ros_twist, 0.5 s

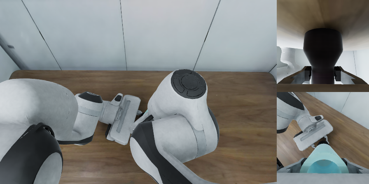R 404 -42 195, 19 17 -97, 65 -76 0, 63. L 434 -8 70, -24 -95 -18, 97 -24 0, 43. Camera 149 0 747, 54 2 -84, 2 -100 -1

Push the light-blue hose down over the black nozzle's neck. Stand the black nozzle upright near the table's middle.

right_twist: {linear: {x: 0.019, y: 0.017, z: -0.006}, angular: {x: 0.00, y: 0.00, z: 0.00}}
right_gripper: {position: 0.053}
left_twist: {linear: {x: 0.000, y: 0.000, z: 0.000}, angular: {x: 0.00, y: 0.00, z: 0.00}}
left_gripper: {position: 0.033}
